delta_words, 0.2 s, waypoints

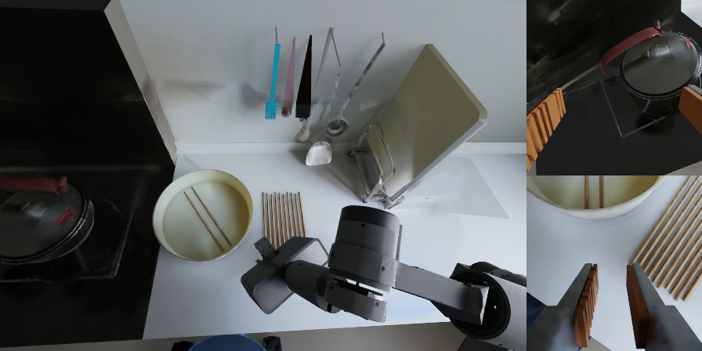R 29 522 120, -26 90 34, 80 0 60, 17. L -594 304 50, -2 64 77, 88 38 -30, 68. Camera 713, 4 84 54, 100 -5 0

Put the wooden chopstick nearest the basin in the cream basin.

done
